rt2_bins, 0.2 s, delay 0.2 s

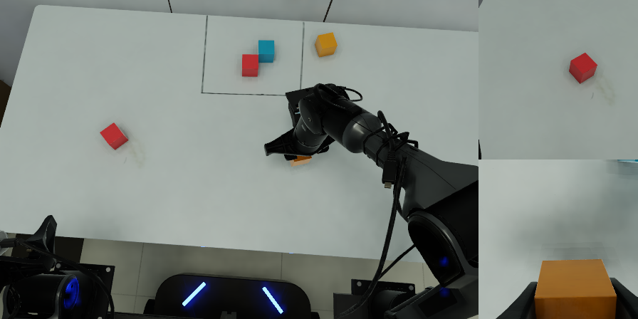R 303 -130 65, -3 1 -100, 29 -96 -2, 39. L 100 327 251, 78 8 -62, 13 -99 4, 100. Camera 80 -13 776, 27 2 -96, 6 -100 0

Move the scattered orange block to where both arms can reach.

0 129 157 126 126 128 114 255 128 128 128 128 128 128 0
